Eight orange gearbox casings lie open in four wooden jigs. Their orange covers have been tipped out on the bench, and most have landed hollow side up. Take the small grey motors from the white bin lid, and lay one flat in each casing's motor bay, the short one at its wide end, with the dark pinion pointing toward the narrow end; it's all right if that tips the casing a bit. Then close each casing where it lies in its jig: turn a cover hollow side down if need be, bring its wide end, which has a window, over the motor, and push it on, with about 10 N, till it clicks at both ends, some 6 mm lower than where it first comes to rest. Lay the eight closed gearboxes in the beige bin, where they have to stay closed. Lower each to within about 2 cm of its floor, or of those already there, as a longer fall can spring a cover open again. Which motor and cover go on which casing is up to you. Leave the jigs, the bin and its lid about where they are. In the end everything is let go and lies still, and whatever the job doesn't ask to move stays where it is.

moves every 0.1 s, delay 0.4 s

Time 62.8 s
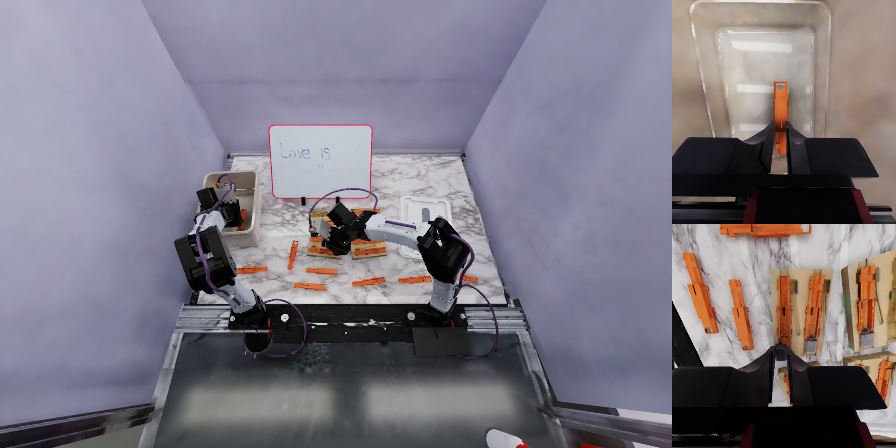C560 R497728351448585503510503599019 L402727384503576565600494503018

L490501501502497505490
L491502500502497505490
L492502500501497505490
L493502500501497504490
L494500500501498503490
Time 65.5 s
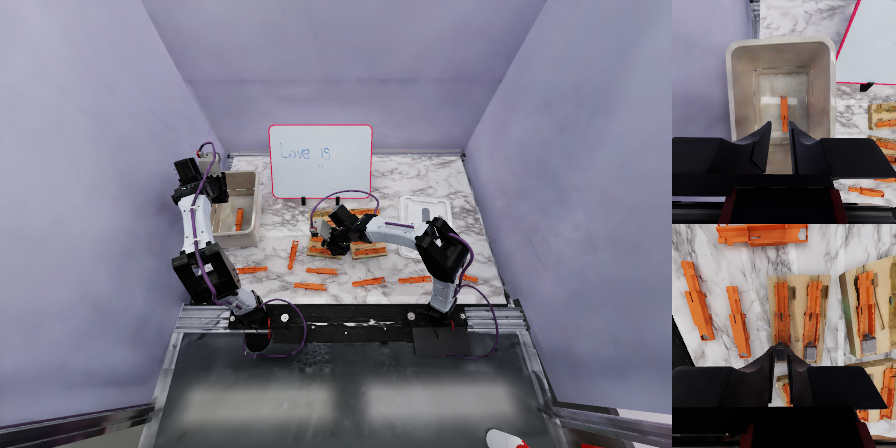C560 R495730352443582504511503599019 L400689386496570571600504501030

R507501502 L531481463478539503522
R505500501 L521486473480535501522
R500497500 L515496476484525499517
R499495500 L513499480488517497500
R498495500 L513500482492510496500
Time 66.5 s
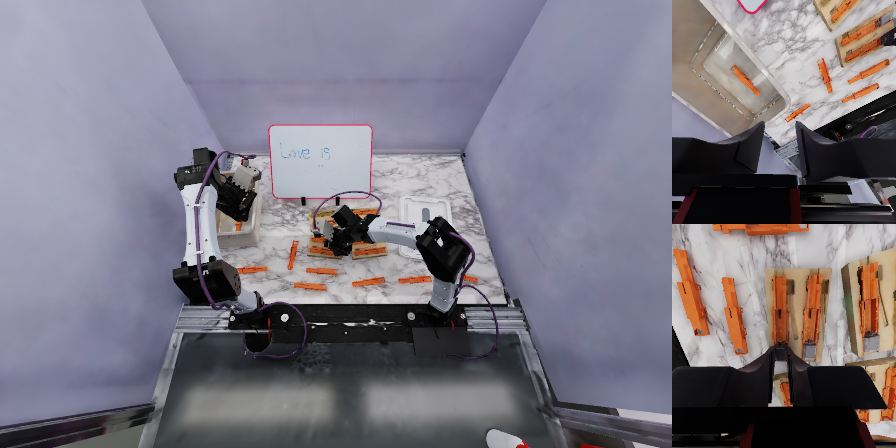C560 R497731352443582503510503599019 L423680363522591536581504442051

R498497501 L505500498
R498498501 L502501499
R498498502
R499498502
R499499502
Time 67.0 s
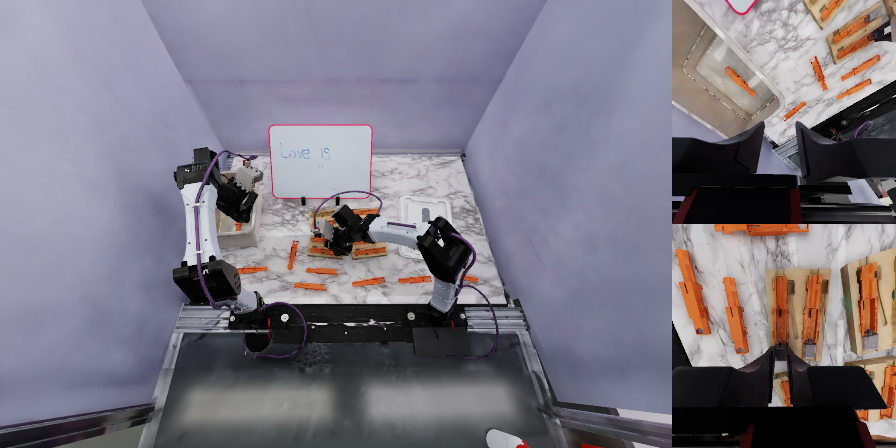C560 R498731352443582503510503599019 L425679361526591533579500438051

R498499501
R498498501
R498499501
R499499502
R499499501
R498499501
R498499501
R499499501
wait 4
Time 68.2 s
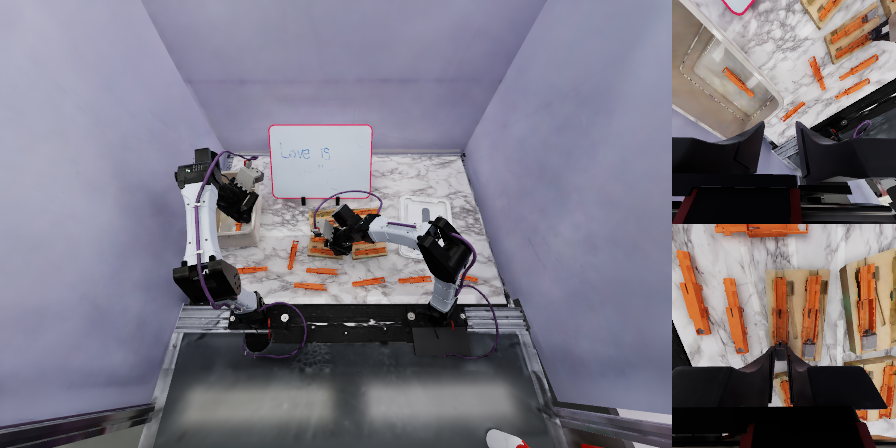C560 R497730352443582503510503599019 L425680361526591532578499438051

R500500500500501500518
R500500500500501500518
R500500500500501500517
hold
hold
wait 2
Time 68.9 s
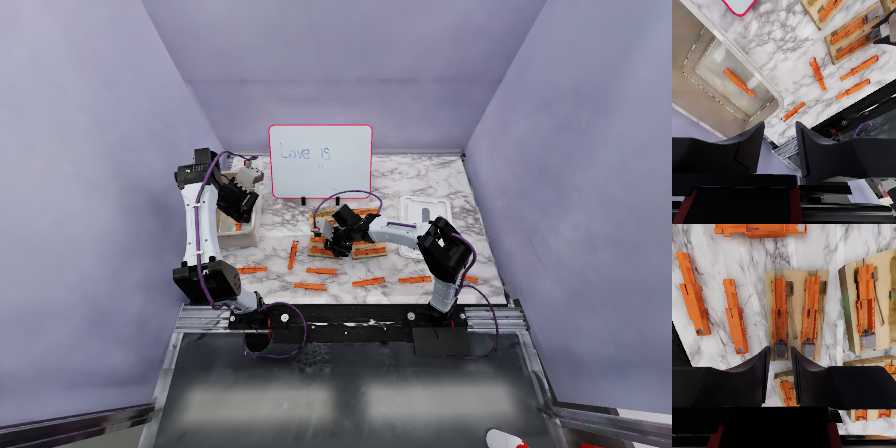C560 R497730353443582504510503599034 L425679361526591533578500438051

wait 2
R500495500
R500490500
R500478501 L507505497499503500500
R500468500 L515510494499507500500
R511465503500497498500 L533522486500515500500
R524469504500494496500 L547530481501522500500
R550483508499489492514 L558537478502527500500
R569496511499484489514 L562539480504530500500
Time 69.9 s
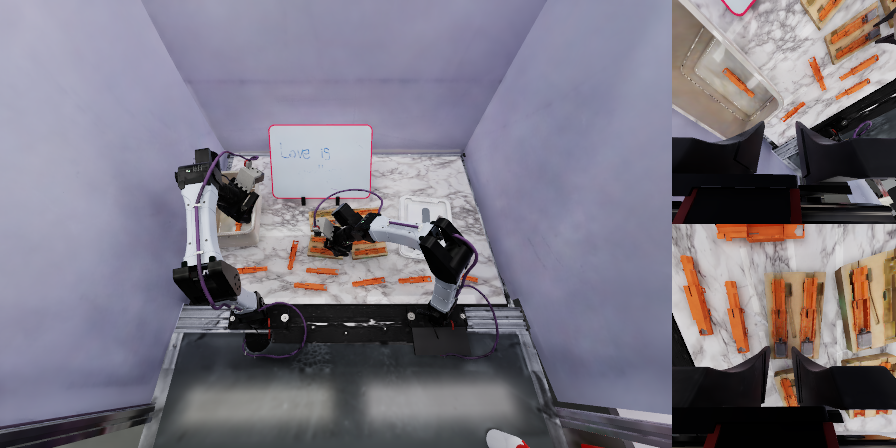C560 R497729353443582504511502599035 L426680361526591533578499438051

R582504512498479487510 L563542483505531499500
R585507509498475486500 L564543484505530499500
R585507506498471487500 L565543486505530499500
R583505506498470488500 L566542487505529498500
R582504506498469489500 L566542487505527498500
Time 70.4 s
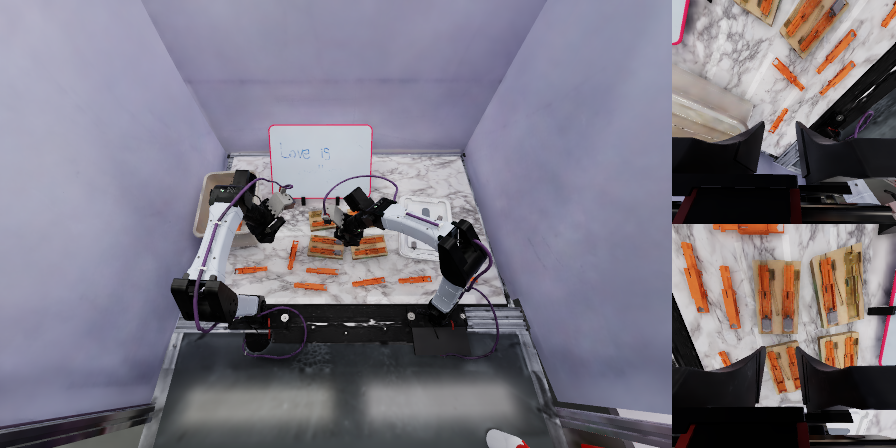C560 R510717360446584506507498600048 L447694349535592518554496416051

R582505507498469489500 L566544487504526498500
R581508506496469489500 L557544491503521498500
R581513506495469487500 L548543494503516498500
R569521502493472488500 L531539501503508498500
R557527497493475490500 L520535504503503497500
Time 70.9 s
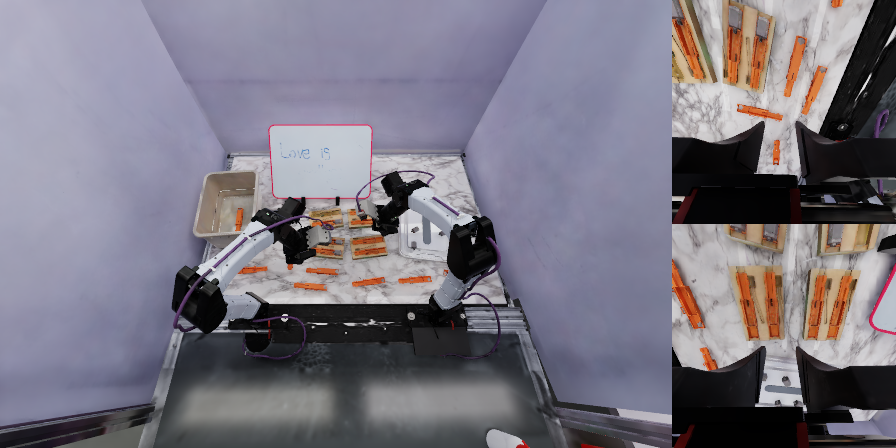C560 R543717371459591499486495599049 L472712338540591502511497401051

R535533491492480493500 L513529506502500498500
R519538489492485496500 L509525506502499498500
R508540486491490498500 L508516506
R504542485491493499500 L506511505
R502534487492495500500 L505506504
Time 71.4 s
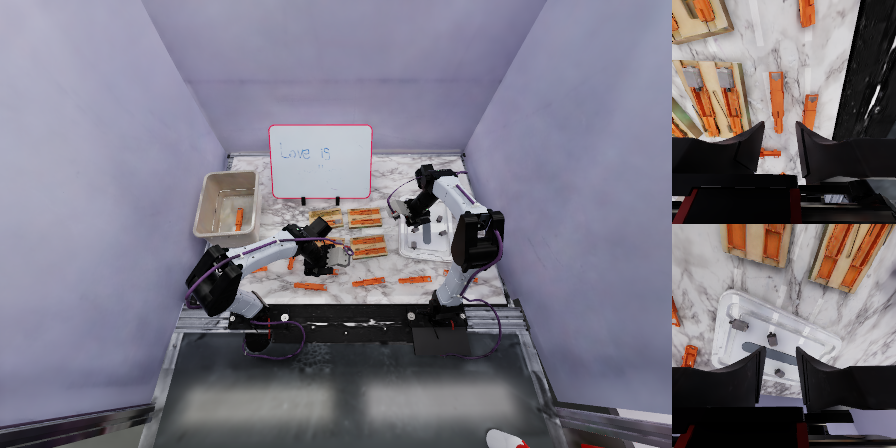C560 R571719379471596495463494593049 L485728334540591494491498400051

R501526488492496500500 L503505502
R501520488492497500500 L501505500
R501519486491498500500 L500505500
R501518485491498500500 L500505500
R501518484491498500500 L500505500
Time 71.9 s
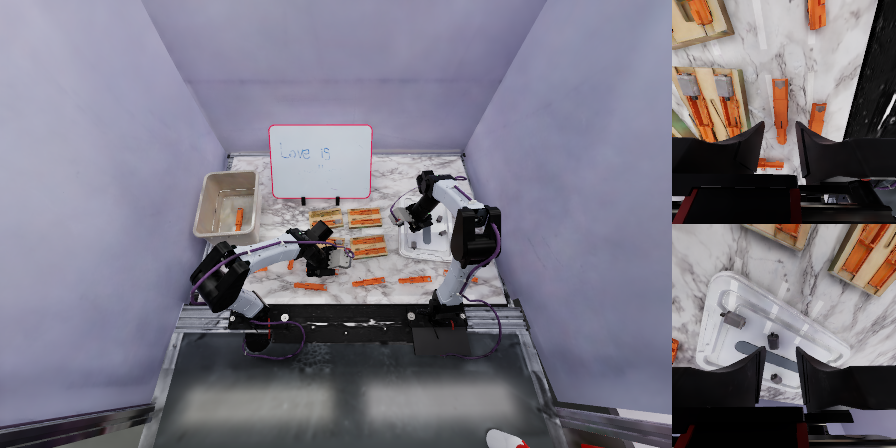C560 R574726379475596492454496589049 L487732335542591496491500400051

R501518483491498500500 L500504500
R501516484491498500500
R501510488494499500500
R500502493496499500500
R500499494
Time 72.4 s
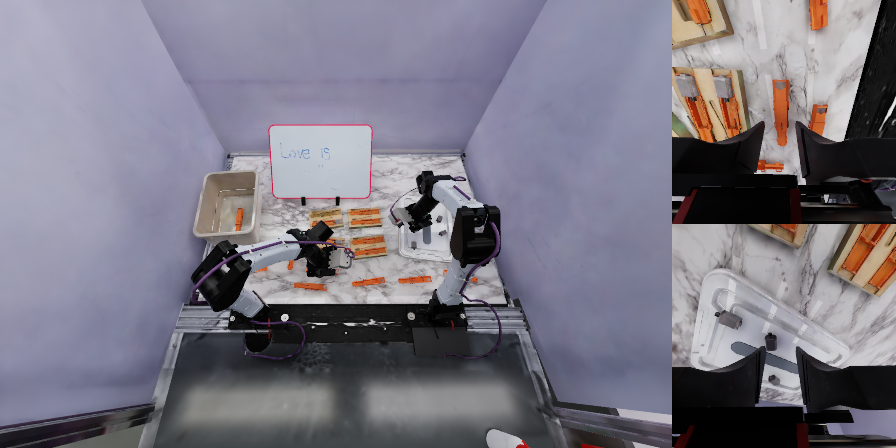C560 R574728379475596491454496589049 L487733335542591496492500400051

R500498496
R500498498
hold
hold
R499499502
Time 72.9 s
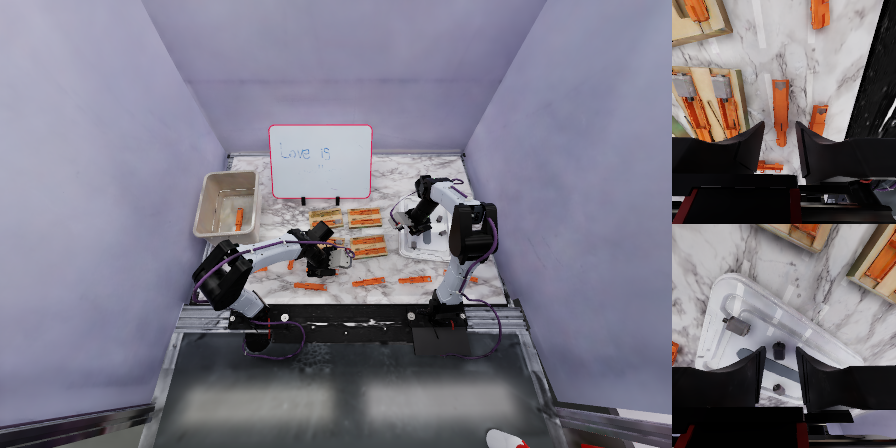C560 R575732376475596485452501588049 L487734335541591496492499400051

R499499502
R499499503
R499499503
R499499503
R499499503
R499499503
R500499503
R500499503
R500499502
R500499502
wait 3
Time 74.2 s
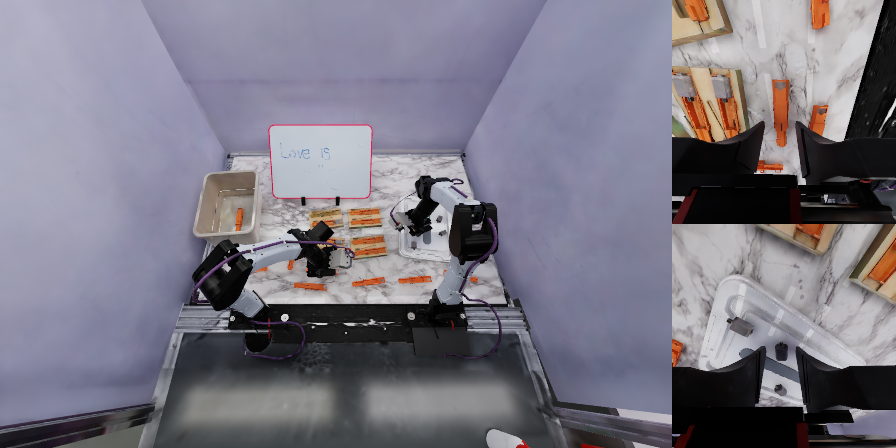C560 R575732375475595483452503588049 L487734335541591496492499400051

hold
hold
R500500500501500500480 L500500500500500500480
R500500500501500500480 L500500500500500500480
R500500500500500500485 L500500500500500500485
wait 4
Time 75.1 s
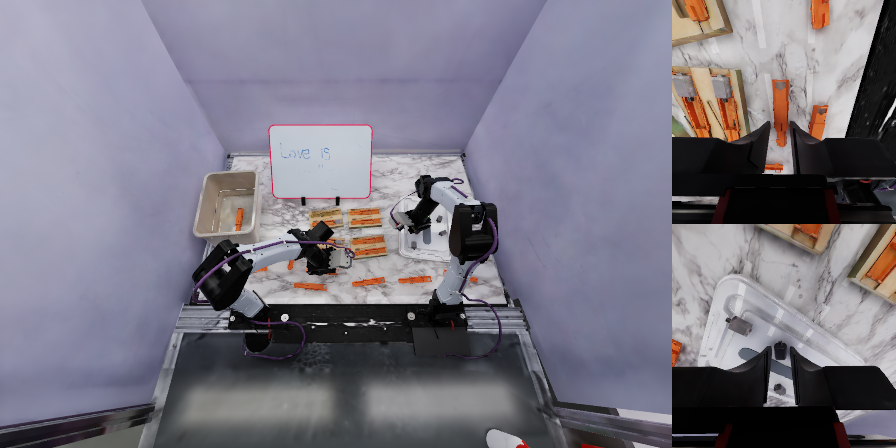C560 R575731375475596484452502588030 L487734335541591496492499400032

R500500500500500500483 L500499500500500500483
R500500500500500500483 L500499500500500500483
R500500500500500500475 L500499500500500500472
R500500500500500500481 L500500500500500500481
R500495500500500500482 L500494500500500500482
R500490500500500500482 L500489500500500500482
R498479501 L500477500
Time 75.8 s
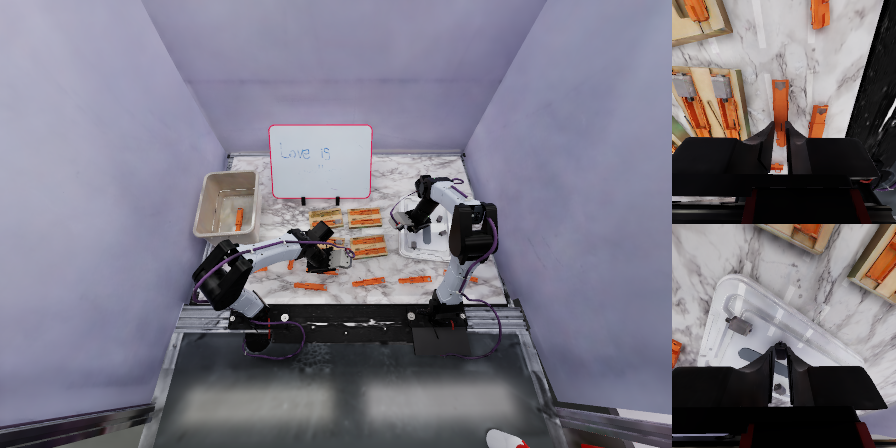C560 R575731376475596484452502588019 L487734335541591496492499400018

R496468501500501501490 L500467500
R482466507499505503490 L500466499
R469469511497510504490 L498470497
R446478521496516508490 L495483495
R429491526493520511490 L494492494
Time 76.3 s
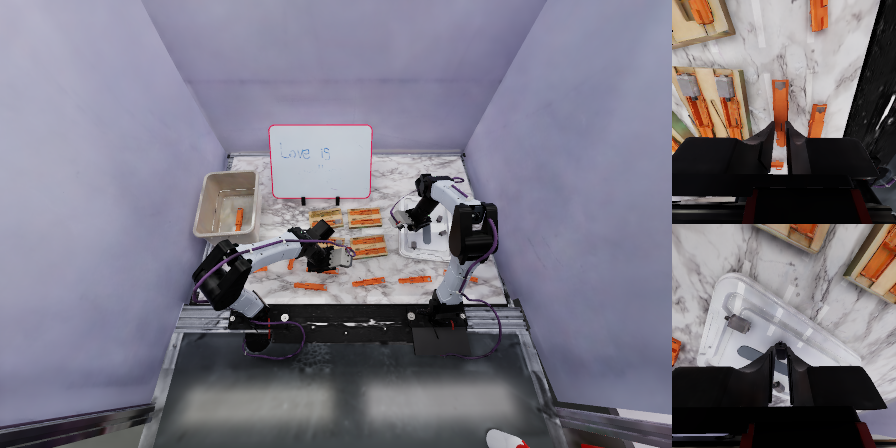C560 R575729377475596485452501588019 L487731335541591496492499400018

R420503530490524513490 L495496496
R419506532490527514490 L498495498
R427507531492526513490 L499495499
R434508529494524512490 L499495500
R453512519495518509490 L500495500
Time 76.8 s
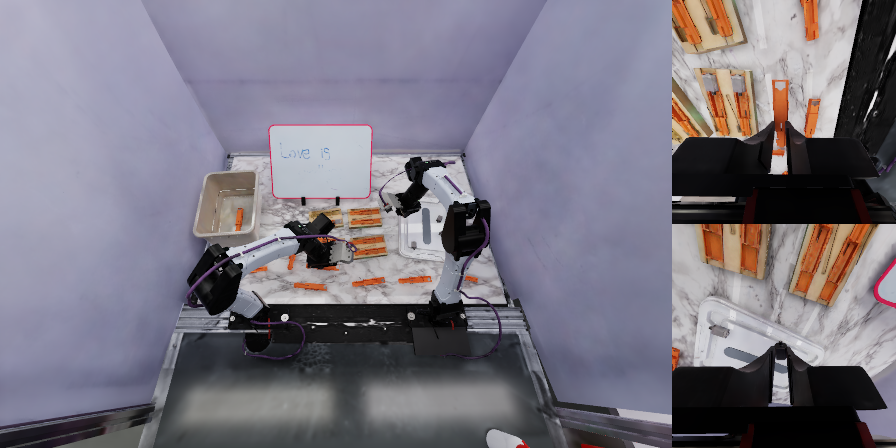C560 R560720388468594491462496592019 L488724335541591496492499400018

R468516512497513507490 L500495500
R482513506498508505490 L501497501
R488508504499505504490
R490507500499503503490
R492507498498502503490
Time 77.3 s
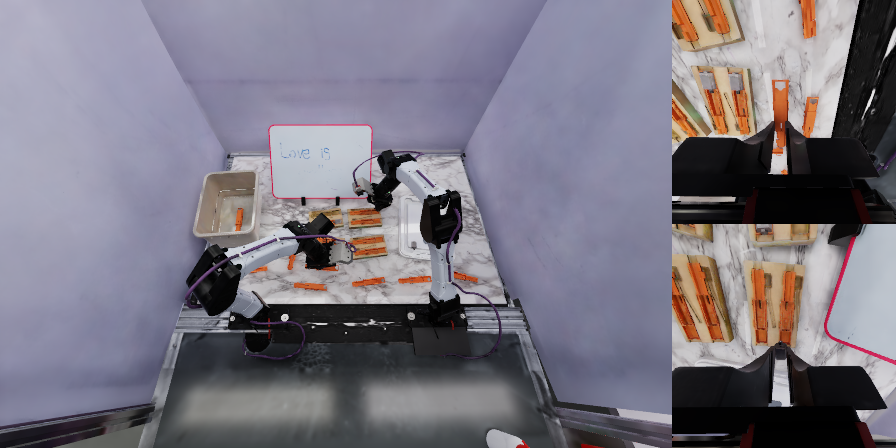C560 R538725398457590492486501599019 L487723335541591496492499400018

R492507497498501503490
R493507496498501502490
R493507496
R494506497
R494504498
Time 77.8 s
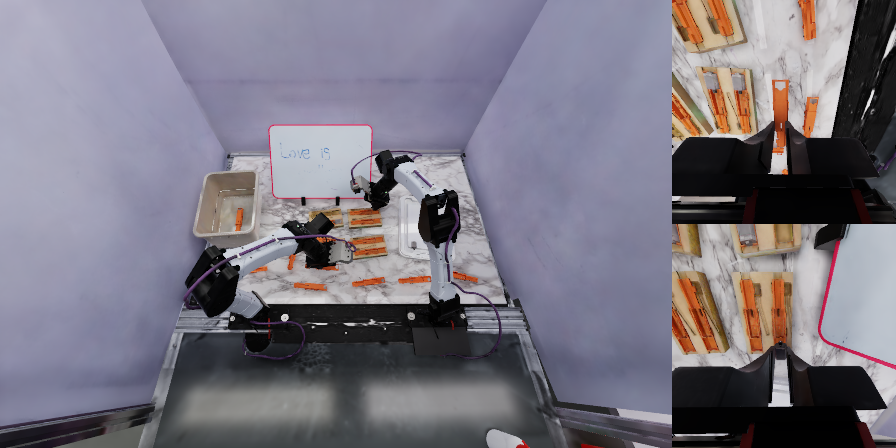C560 R536726400455589496491500600019 L487722335542591496492499400018

R496502499
R499502499
hold
hold
hold
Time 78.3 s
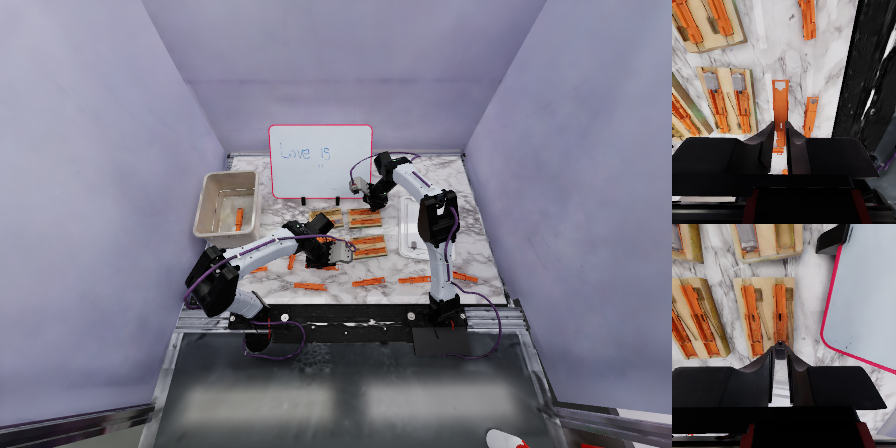C560 R534727399453588495492502600019 L487722335542591496492499400018

hold
hold
hold
hold
R502503501 L501496510
R503506502499499500490 L503493520500501500490
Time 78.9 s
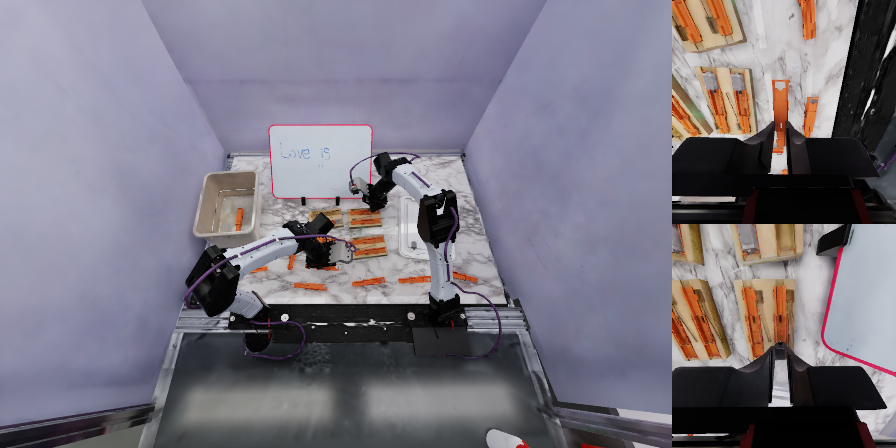C560 R534727399453588495492502600019 L487723335541591496492499400018

R504509503 L505488539500503500490
R506510504499498501490 L505485552500505500490
R506505504 L502496544499506499490
R505501504 L500507529498507499490
R505501503 L497517507497506500490
R505500502 L498519499497505499490
R506500502 L500513498498504498490
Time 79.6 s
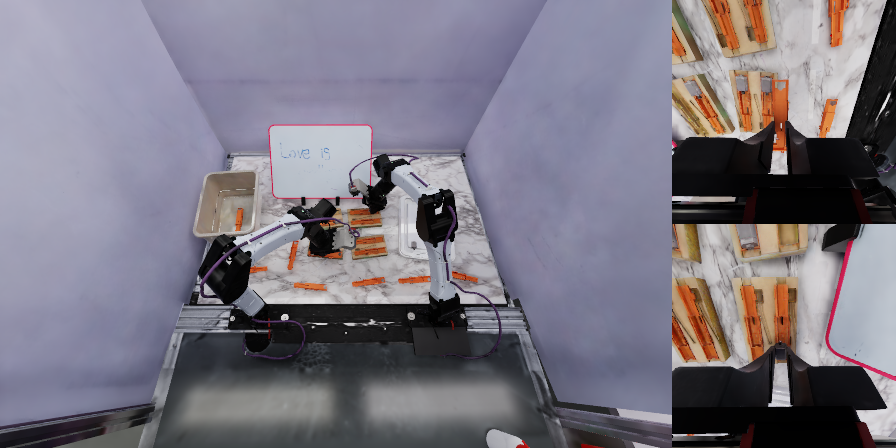C560 R534730398453588492492504600019 L490719349541591499493501400018

R507500502 L500511497499503497490
R509500502 L498509496498502498490
R510500502 L498508496498502498490
R509500502 L498506496497502499490
R507500501 L498506495497502499490
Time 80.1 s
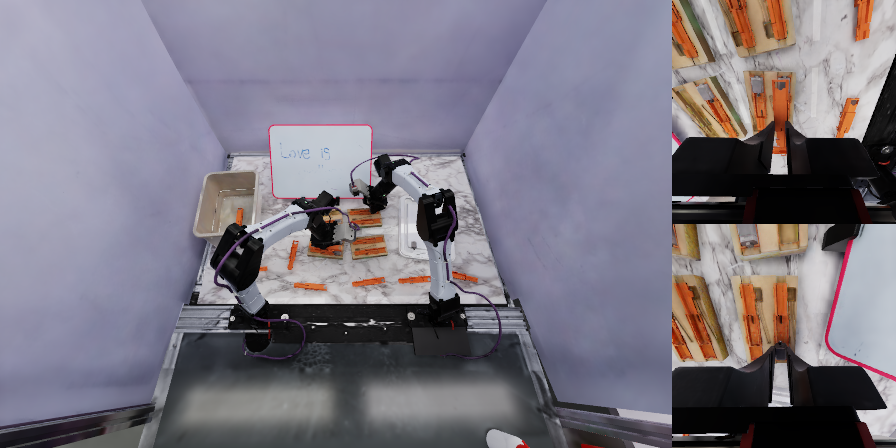C560 R534730399452588492491504599019 L490723355540592496489501401018

R506499501 L498506495497502499490
R506499501 L497505495
R506499501 L498503496
R505499501 L499501498
R504499500
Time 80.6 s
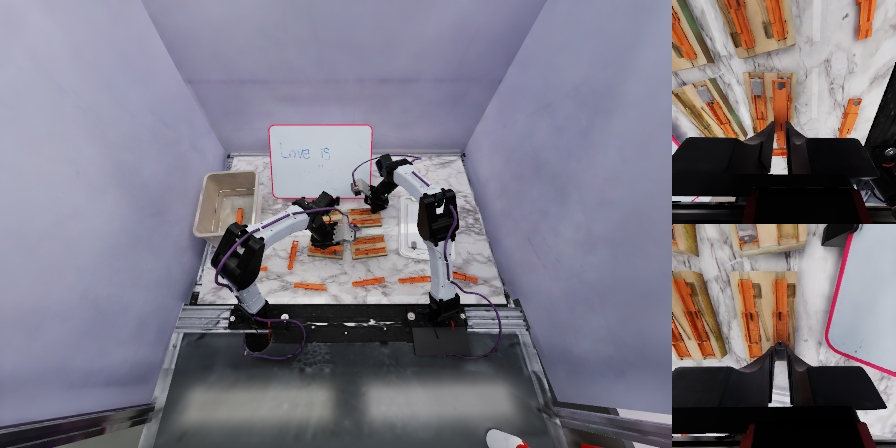C560 R535731399452587492491504599019 L490724355541591496488501401018

R503499500
R502499499
hold
hold
hold
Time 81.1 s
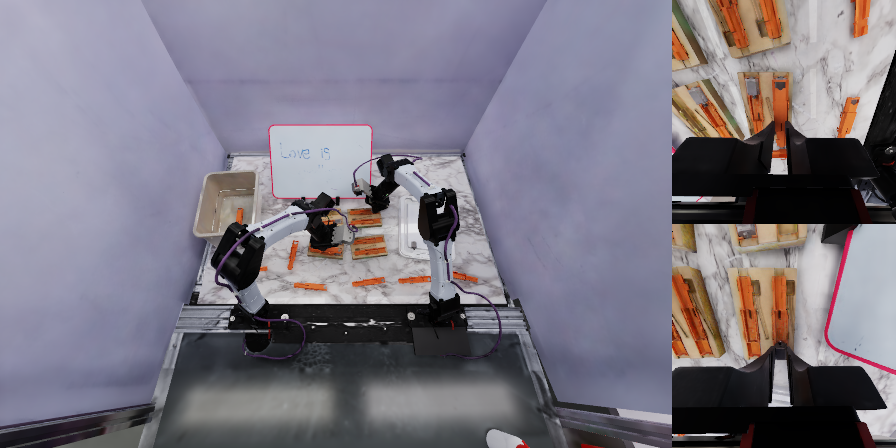C560 R536731399452587492490503599019 L490725354542591494487499401018

L500501500
R502499500 L500502500500499501490
R502499500500501499518 L501503500501499502490
R501499500500501499518 L501505500501498503490
R502499500500501499517 L501506500501498503490
R501497502 L500506501501498503490
R500491502 L500505501502498503490
R500486502 L500504501502498503490
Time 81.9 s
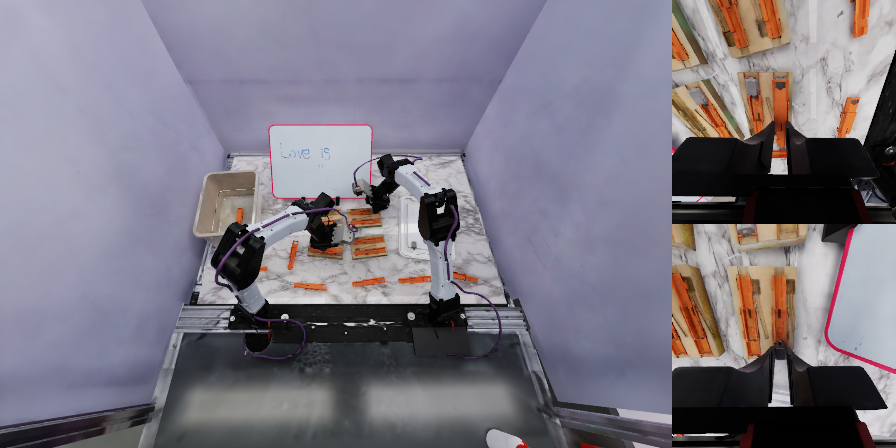C560 R536731399452587492490504599026 L490725354542591493487499401018

R500474502 L500504501502498503490
R500462503 L500503501502499503490
R510456500503500500500 L500503500501499503490
R522458494503499499500 L499503500501499503490
R546469481502499496509 L499502500
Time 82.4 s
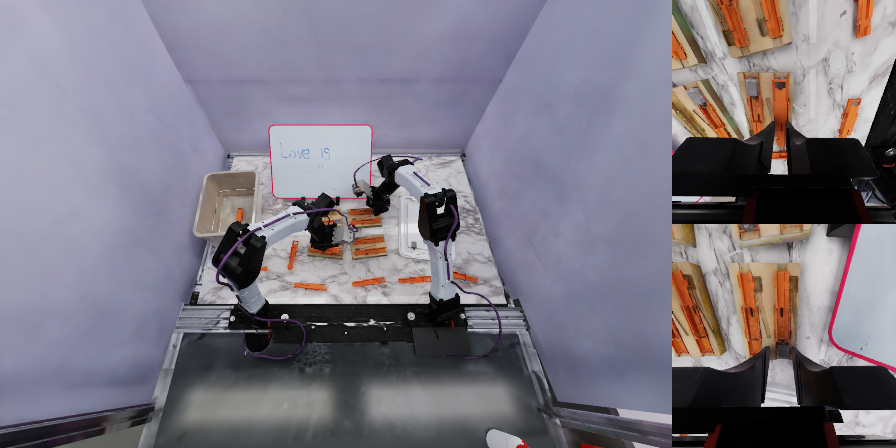C560 R537731398453588491490505599035 L490726354541591494488499401018

R564476474503498494509
R577486466503496493506
R581492466503495492500
R580495467504493492500
R579498467504492491500
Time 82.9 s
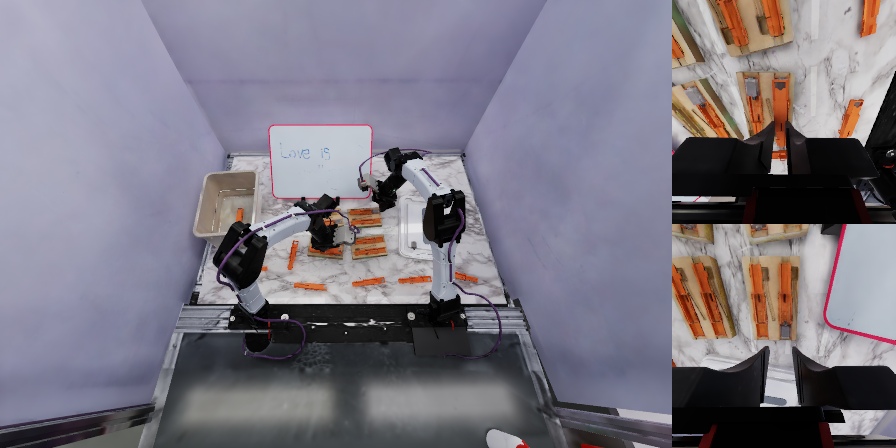C560 R545721397454589492491504599040 L490727354539592495489499401018

R579498467504491491500
R578498467504491491500
R567503472503491492500
R555509476502491493500
R533518485501491495500
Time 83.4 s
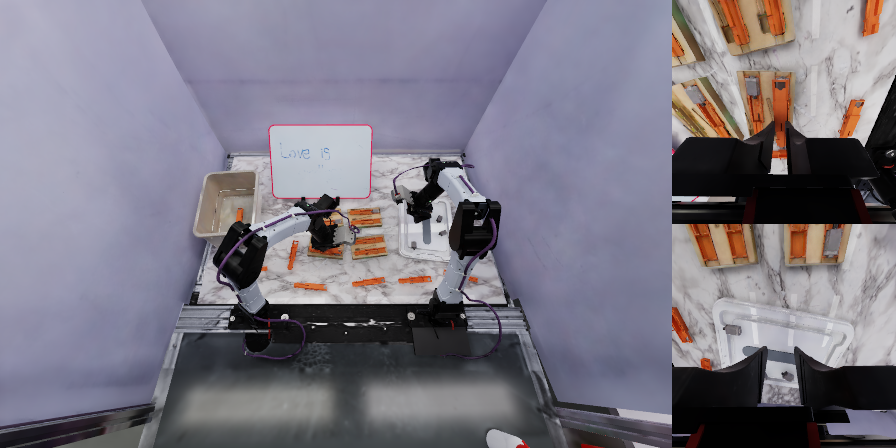C560 R577720383462592493492504600043 L490727354539592495489500401018

R518525493502492497500
R508524501503494497500
R506523505503496498500
R504516507503497498500
R504512506502498499500
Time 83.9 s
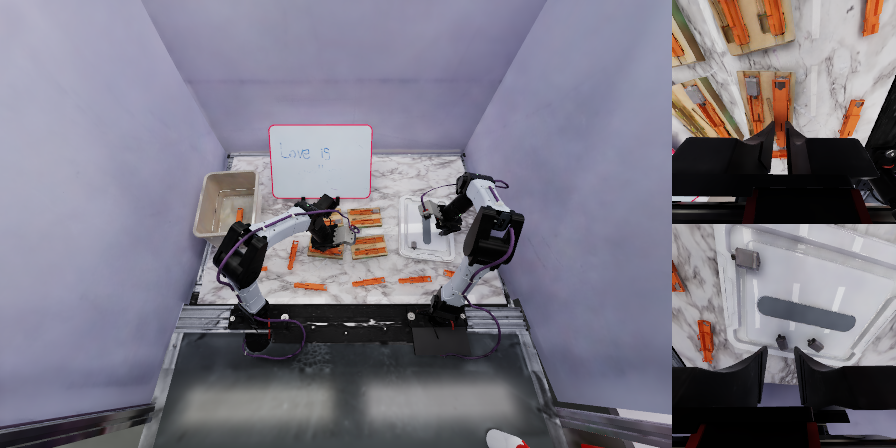C560 R600724372469595492488504599043 L490727354539592495489500401018

R503509504
R502507502
R501507501
R501507500
R501506500
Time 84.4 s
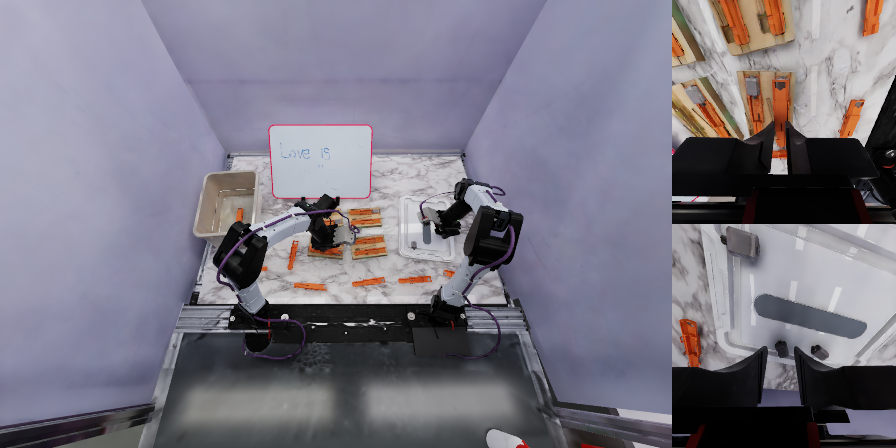C560 R601730372471596494484501599043 L490727354539592495489500401018

R501506499
R501503500
hold
hold
hold
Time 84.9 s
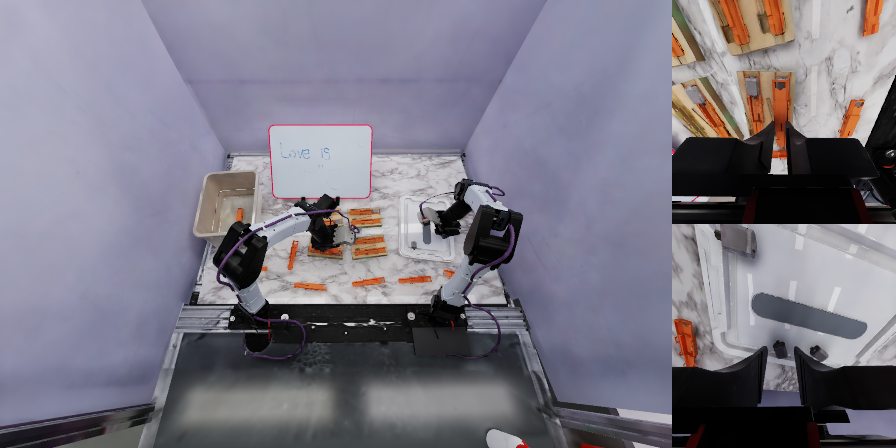C560 R601731373471596494483501599043 L490727354539592495489500401018

R500499501501500500488 L500500499500500499490
R500499501501500500488 L501501499500501498490
R500499501501500500474 L501503499
R500499500500500500482 L503503500500501496490
R500499500500500500472 L502504501501501497490
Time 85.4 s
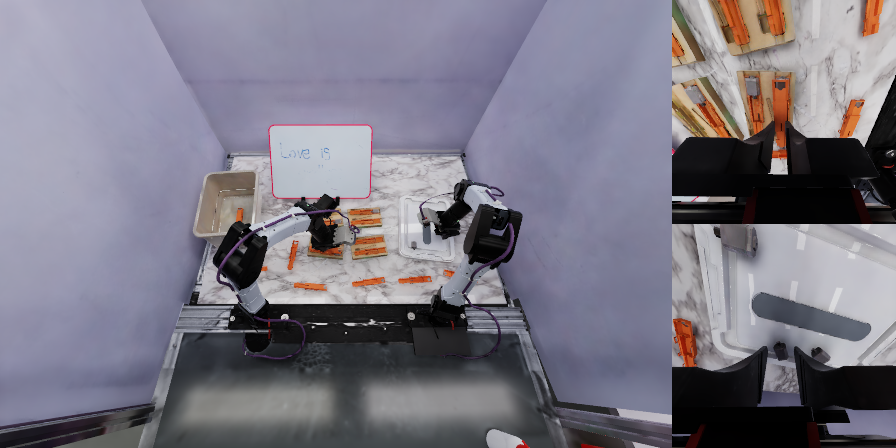C560 R602732373471596493483502599042 L490727354538592495489500401018

R500499500500500500480 L500506500
R500495500500500500480 L497508498499501500490
R500490500500500500480 L495510497
R498479500 L492514495497500503490
R497469501 L490517493496500504490
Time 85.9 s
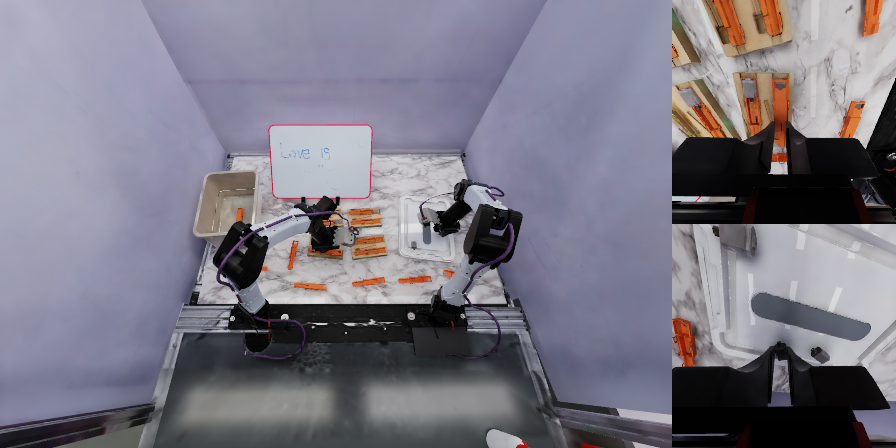C560 R602732373471596493483502599020 L490729353540592495489499401018

R484464505501501501490 L490517492496500504490
R471463506501501502490 L489516492496500505490
R447471508500502505490 L489516492496500505490
R427478511499503507490 L489516492495500505490
R415484515499506510490 L489516492495500505490
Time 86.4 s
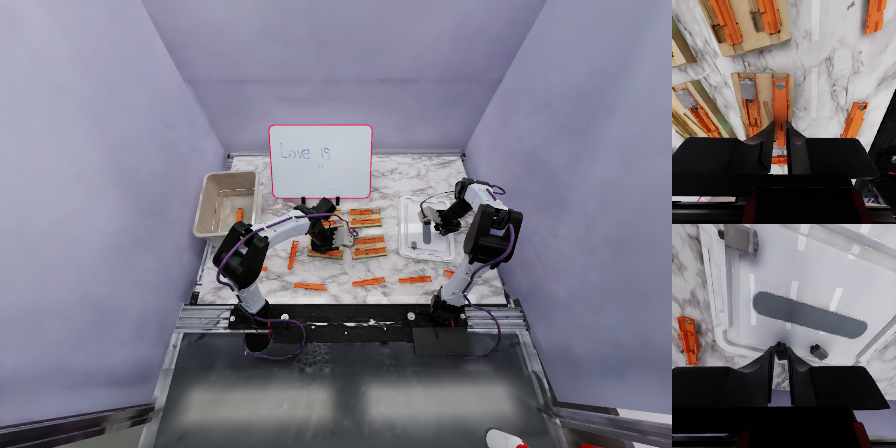C560 R602729374471596493483502599020 L490730353540591495488500401018

R411487517499508511490 L489516492495500505490
R411490521500510511490 L489516492495500505490
R411494524500510512490 L489516492496500505490
R411497524499510512490 L489516492495500505490
R410497525499510512490 L489516492495500505490
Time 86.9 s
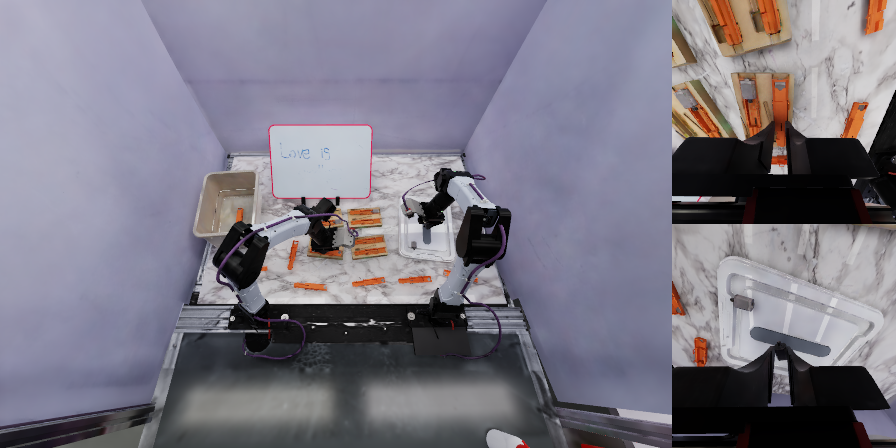C560 R582723377469595491480503598020 L490730353540591495488500401018

R421500523499510512490 L489516492495500505490
R431504519500509511490 L489516492495500505490
R452509513500508509490 L489516492495500505490
R468511510500506507490 L489516492495500505490
R478506509501505506490 L490516492495500505490
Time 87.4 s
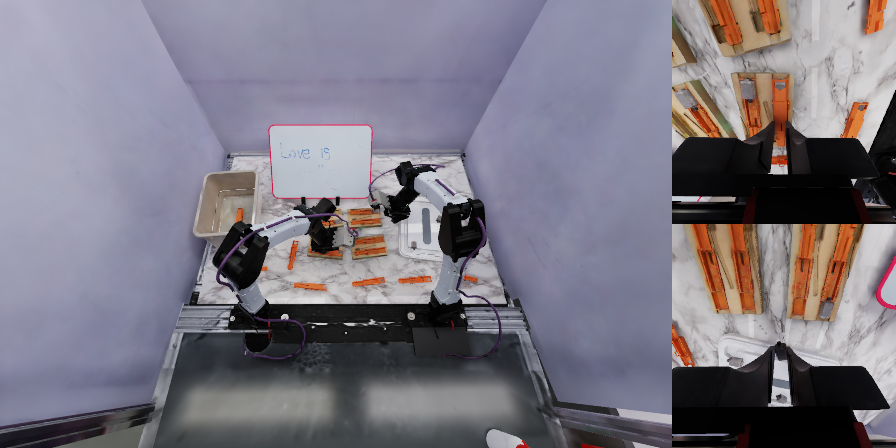C560 R551723383461592491484503599020 L490730353540591495488500401018

R484503507501503506490 L490516492495500505490
R486500504501502505490 L489516492495500505490
R487500501500501505490 L489516492495500505490
R488500500500501504490 L489516492495500505490
R488500499499500504490 L490516492495500505490
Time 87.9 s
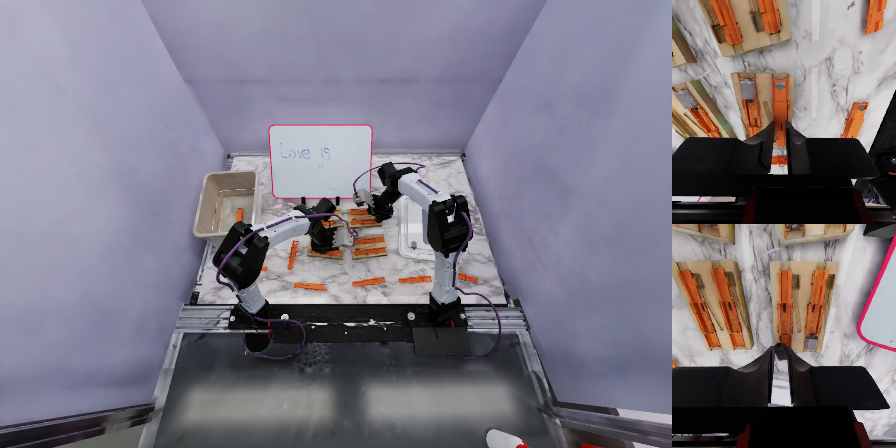C560 R539728387457590493490503599020 L490730353540591495488500401018

R489500498499500504490 L489516492495500505490
R490500498499500504490 L489516492495500505490
R492500499 L489516492495500505490
R496501499 L490516492495500505490
R499501499 L490516491495500505490
